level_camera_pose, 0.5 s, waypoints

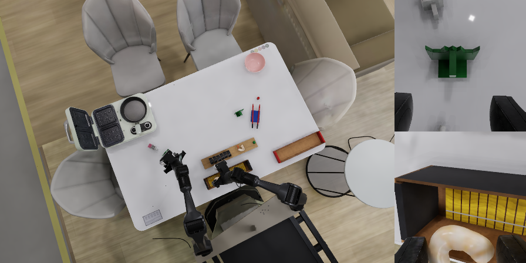R 112 1403 -75, -36 92 -15, 83 38 41, 45. L -157 1387 46, -35 87 35, 70 0 71, 48. Camera 1497, -1 99 15, 100 1 0
R528851231464592485583538541045 L461847262465587535570500571048

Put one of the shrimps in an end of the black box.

R525849231460590486582542538040 L461847261465587535571500570048
